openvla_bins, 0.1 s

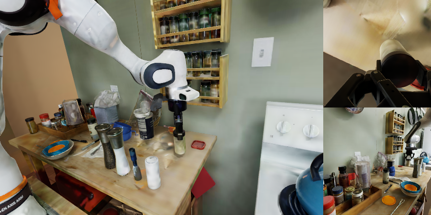R 76 114 718, 9 94 32, 6 -33 94, 51. Camera 467, -9 -94 -32

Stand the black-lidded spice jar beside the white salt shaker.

128 128 128 128 128 128 34
